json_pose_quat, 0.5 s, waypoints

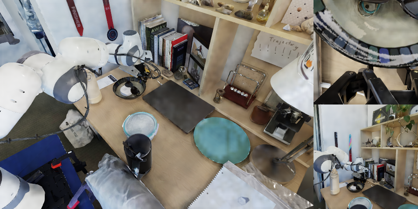R 775 289 37, 18 4 -98, -22 98 0, 42. Camera 273 -454 744, 44 53 -72, 77 -64 0
{"arm": {"position": [0.775, 0.289, 0.037], "rotation": [0.090, -0.108, 0.990, 0.011], "gripper": 0.042}}

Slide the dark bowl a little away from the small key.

{"arm": {"position": [0.739, 0.281, 0.041], "rotation": [0.096, -0.108, 0.989, 0.012]}}
